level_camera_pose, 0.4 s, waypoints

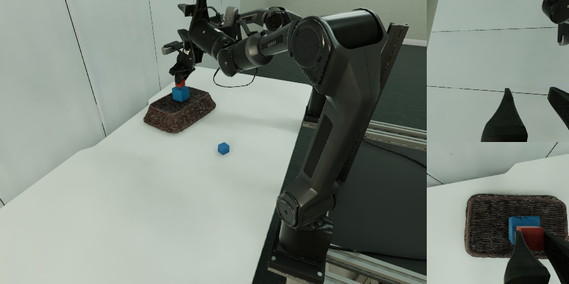R -131 425 999, -36 90 24, 55 0 84, 28. L -76 151 734, -56 -17 81, -10 99 14, 56. Camera 588, 0 59 81, 100 0 0
R467606500464590524555500584028 L481538434444483581490599514056

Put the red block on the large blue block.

R467608501464590524555499583000
